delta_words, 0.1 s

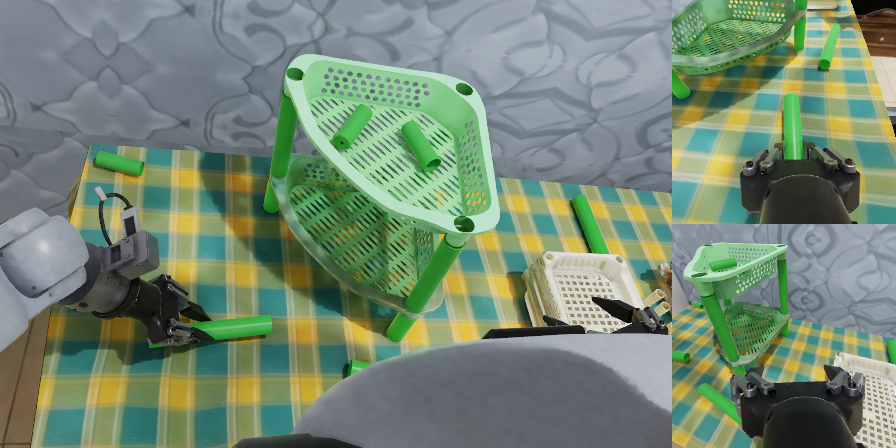R 469 632 388, -33 58 74, 91 -1 42, 90. L -3 815 394, 63 76 15, 23 0 -97, 28. Camera 846, 18 79 59, 97 -22 0

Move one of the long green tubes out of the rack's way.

L down 7 tipaway 0 close 15
